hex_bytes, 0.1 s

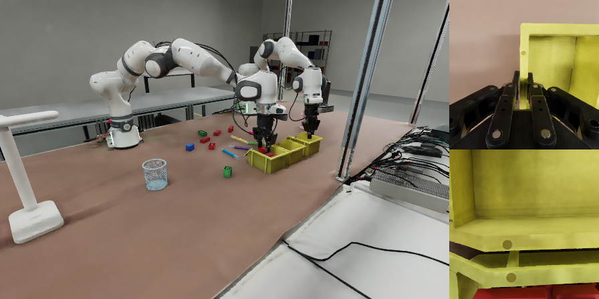R 188 437 1025, 1 100 -2, 60 -2 -80, 47. L 465 433 1186, 4 99 -16, -79 -7 -61, 10. Camera 505, 0 40 92, 100 0 0

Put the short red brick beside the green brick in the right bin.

7EE7EC7E27FF80C7FE460800800800800800800FEA
